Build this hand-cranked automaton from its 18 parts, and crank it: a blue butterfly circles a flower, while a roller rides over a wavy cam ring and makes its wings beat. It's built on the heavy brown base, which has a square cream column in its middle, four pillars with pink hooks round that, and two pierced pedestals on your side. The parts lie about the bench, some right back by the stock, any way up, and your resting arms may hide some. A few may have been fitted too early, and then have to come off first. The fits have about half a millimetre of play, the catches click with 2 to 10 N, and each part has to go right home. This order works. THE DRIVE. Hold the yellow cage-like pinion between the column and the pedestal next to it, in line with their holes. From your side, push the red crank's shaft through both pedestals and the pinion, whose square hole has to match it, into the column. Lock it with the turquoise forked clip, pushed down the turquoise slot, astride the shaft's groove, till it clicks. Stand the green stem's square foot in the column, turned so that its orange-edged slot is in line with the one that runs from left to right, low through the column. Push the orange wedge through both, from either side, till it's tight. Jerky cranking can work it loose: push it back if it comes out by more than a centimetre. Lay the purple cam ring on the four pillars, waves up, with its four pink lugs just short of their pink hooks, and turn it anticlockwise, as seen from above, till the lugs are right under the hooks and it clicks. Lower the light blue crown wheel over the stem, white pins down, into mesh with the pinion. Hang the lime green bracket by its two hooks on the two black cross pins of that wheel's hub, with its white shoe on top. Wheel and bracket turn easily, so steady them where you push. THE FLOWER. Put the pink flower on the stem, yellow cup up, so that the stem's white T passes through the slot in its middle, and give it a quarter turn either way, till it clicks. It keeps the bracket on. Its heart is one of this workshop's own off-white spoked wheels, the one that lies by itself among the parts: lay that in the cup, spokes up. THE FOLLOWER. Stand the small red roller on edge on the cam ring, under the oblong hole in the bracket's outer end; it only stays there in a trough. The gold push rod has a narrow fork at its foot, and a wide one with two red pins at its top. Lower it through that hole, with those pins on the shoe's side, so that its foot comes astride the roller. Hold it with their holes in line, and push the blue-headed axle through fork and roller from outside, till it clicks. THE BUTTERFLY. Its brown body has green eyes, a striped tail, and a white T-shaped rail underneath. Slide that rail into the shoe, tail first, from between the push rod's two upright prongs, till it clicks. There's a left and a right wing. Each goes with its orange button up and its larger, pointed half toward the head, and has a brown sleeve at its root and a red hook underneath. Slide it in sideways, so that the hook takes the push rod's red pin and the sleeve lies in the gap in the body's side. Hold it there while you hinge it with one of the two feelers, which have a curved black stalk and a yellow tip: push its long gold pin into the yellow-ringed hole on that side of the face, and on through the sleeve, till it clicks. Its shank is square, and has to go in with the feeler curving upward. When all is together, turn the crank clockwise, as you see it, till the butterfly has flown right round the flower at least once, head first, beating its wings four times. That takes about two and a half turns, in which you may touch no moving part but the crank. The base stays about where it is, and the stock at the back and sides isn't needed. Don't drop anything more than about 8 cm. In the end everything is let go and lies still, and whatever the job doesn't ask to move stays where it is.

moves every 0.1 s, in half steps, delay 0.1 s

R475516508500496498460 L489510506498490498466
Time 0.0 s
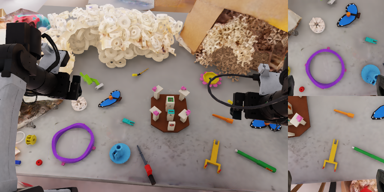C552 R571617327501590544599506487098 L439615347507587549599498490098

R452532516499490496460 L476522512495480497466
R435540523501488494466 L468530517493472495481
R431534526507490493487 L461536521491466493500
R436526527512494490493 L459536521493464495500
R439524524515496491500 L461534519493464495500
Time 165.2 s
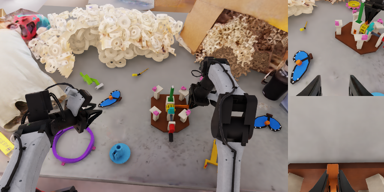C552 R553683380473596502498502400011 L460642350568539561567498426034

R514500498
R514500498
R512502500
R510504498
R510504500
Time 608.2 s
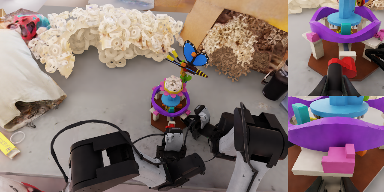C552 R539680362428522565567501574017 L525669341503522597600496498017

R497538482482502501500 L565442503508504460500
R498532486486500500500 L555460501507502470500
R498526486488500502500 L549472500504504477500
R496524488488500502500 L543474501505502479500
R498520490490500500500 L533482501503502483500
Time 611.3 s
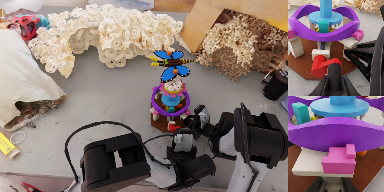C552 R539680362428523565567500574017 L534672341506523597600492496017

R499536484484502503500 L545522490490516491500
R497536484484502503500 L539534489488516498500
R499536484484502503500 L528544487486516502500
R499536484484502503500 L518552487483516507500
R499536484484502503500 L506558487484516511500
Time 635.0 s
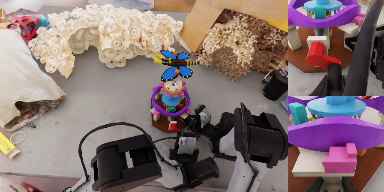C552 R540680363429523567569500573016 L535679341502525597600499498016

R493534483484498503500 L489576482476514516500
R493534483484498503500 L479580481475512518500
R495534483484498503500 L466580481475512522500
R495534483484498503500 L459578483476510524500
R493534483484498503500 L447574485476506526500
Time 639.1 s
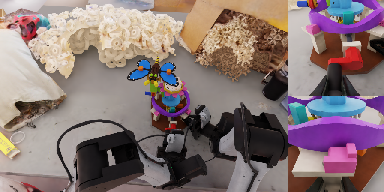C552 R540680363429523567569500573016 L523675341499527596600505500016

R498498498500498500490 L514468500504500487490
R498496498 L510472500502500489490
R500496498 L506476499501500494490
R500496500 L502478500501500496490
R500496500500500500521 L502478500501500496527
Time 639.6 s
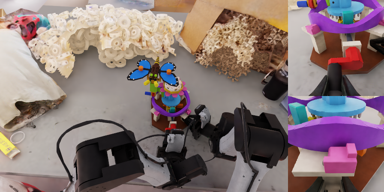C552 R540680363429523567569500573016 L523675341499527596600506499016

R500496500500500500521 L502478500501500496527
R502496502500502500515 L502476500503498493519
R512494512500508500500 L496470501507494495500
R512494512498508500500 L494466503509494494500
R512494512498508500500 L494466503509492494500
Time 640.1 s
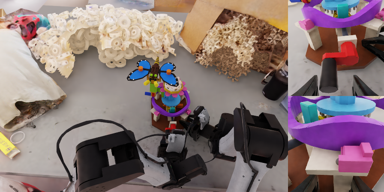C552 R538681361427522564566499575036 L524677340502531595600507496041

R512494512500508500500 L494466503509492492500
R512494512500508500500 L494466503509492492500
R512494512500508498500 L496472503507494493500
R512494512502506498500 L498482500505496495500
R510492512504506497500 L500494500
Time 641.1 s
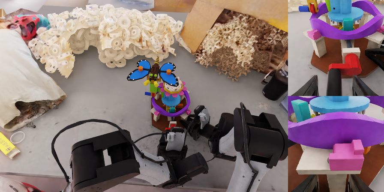C552 R539681362429523566568501573036 L523672341499527596600503500041

R500496502
hold
hold
hold
hold
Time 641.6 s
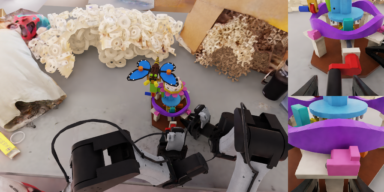C552 R539680363429523566568500573036 L523672341499527596600503500041

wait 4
R509500490 L503506493
R520500485 L504508485498502502500
R526496475 L501510482
R529496465 L501510480
R523498458494498503500 L499510480
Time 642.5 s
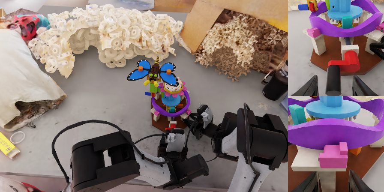C552 R544679362430522568569497572036 L524673339500528596600504499041

R519500454492496503500 L497508480
R515502457492496503500 L496504478
R515502457493494505500 L496500478
R511504460493494505500 L496498478
R511506458491494506500 L495496481
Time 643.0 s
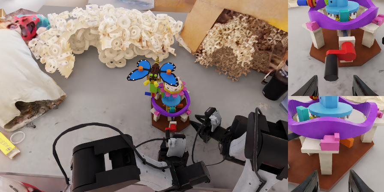C552 R549676357431522569570495571036 L524673335501529596600503498041

R508506460491494506500 L493494481
R508504460491494506500 L493492481
R506506461491494508500 L492492479
R506506461491496508500 L492490479
R498508466491496508500 L490490479
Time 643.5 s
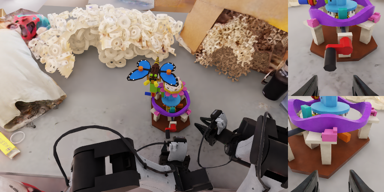C552 R553675353431523569570495572036 L525673331501529596600503498041

R493510473491494508500 L491490481505498505500
R488508480493494507500 L491488481505498505500
R491508481493496507500 L493488483
R491506483493496507500 L491488481
R493506483493496507500 L491490481
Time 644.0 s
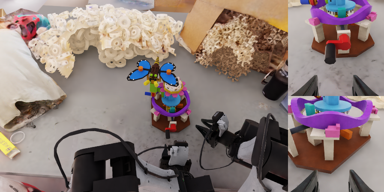C552 R553676351430523568569496572036 L525671327501529596600503498041

R493506485493498507500 L491490481
R494504489495498505500 L491490483503498506500
R495502495 L490494488503498506500
L489498494503498506500
L488500498505498507500
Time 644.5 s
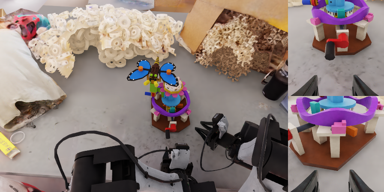C552 R552676349429523566568500573036 L525670325500529596600502499041

L490500500505500507500
L492500499505500507500
L494500499505500507500
L494500499503500506500
L494502499
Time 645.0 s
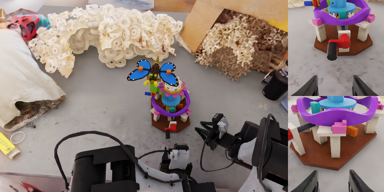C552 R552676349429523566568501573036 L524669324500528596600503499041

L496504499
L496504501
L498506500
L498506500
L498504500
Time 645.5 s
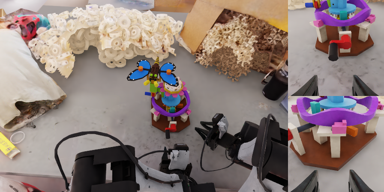C552 R552676349429523566568501573036 L524669324499527596600504499041

hold
hold
hold
hold
hold
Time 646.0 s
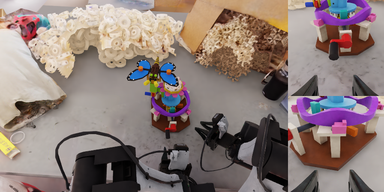C552 R552676349429523566568501573036 L523670324499527596600504499041

hold
hold
hold
hold
hold
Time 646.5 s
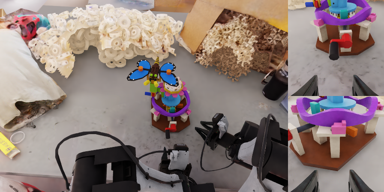C552 R552676349429523566568500573036 L523670324499527596600504499041

hold
hold
hold
hold
hold
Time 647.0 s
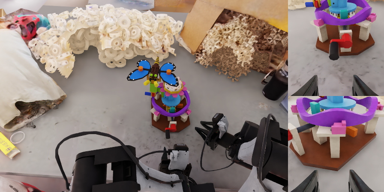C552 R552676350429523566568500573036 L523670324499527596600504499041

done
